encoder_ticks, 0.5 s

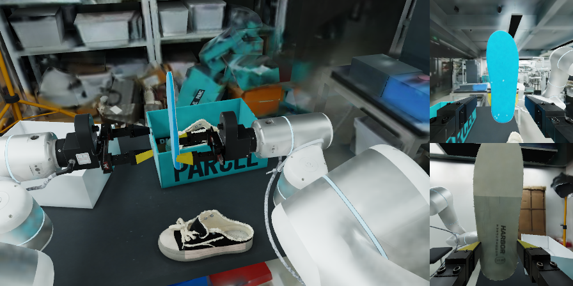R joints -33 104 -6 123 -62 15 14, 586 -47 316, 1 100 0, 100 -1 0, 56. L joints 39 97 13 125 60 26 -16, 589 22 349, 1 -100 0, -100 -1 0, 83. Camera 1 4 761, 79 -19 -59, -23 -97 0
1675,3229,1985,3443,1348,2223,2203,56,2488,3148,2194,3469,2736,2342,1863,83

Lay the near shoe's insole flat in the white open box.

1675,3229,1985,3443,1348,2223,2203,15,2478,3138,2211,3474,2754,2357,1856,84
